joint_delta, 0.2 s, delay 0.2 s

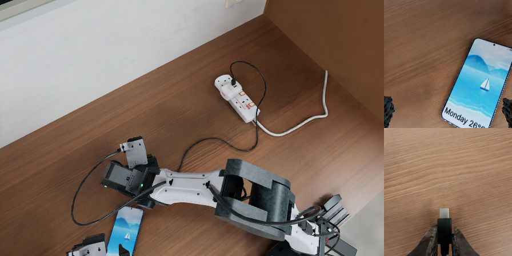R joints 39 127 84 -16 34 46, 451 2 36, 68 -17 -71, -28 -96 -3, 11. L joints -14 53 30 -25 -2 12, 267 190 122, 67 -13 -73, -35 -93 -15, 89. Camera 159 9 764, 36 -25 -90, -56 -83 1

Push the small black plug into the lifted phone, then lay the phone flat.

R456336295648352257489 L456716683365479533500
